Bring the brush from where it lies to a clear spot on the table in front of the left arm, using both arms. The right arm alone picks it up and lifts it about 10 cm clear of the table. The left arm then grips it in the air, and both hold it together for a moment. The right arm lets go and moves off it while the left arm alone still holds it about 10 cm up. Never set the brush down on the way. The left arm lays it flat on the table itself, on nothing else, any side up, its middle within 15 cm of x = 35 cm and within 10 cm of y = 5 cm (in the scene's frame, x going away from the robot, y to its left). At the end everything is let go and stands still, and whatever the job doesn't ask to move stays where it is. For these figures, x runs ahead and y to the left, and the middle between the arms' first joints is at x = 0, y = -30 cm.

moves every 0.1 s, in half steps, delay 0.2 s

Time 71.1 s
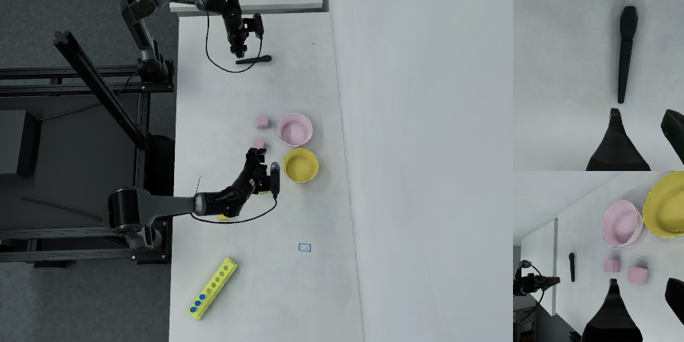C573 R505781350534559573505576436048 L485803458511599502513500401044

done
